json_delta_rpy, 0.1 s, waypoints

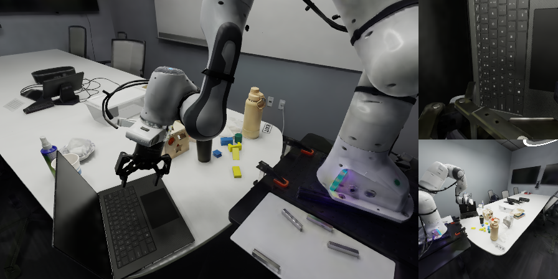R 449 384 148, 12 36 -93, -33 -87 -37, 88. Camera 3 593 605, 54 -64 -54, -76 -66 1

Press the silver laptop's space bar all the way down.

{"arm": {"position": {"x": -1.3, "y": -3.4, "z": 4.3}, "rotation": {"roll": 0.3, "pitch": -0.8, "yaw": 1.2}}}
